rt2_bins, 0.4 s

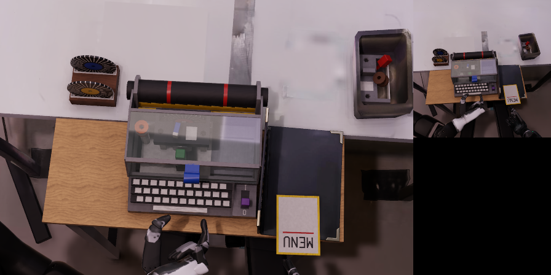R 280 -184 0, 99 11 12, 12 1 -99, 29, tips -28 90 161, -33 141 175, -34 100 113, -51 109 108, -69 116 101. L 336 11 138, 100 -2 -3, -3 -96 -26, 54, tips -11 99 154, -11 178 147, 8 124 97, 22 122 94, 44 125 93. Camera 157 -28 1267, 28 -1 -96, -2 -100 0

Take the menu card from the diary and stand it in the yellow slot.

0 129 129 128 131 129 127 145 128 128 128 128 128 128 128 128 128 128 128 128 128 128 128 128 128 128 128 128 128 4 128 128 128 128 128 128 128 128 128 128 128 128 128 128 128
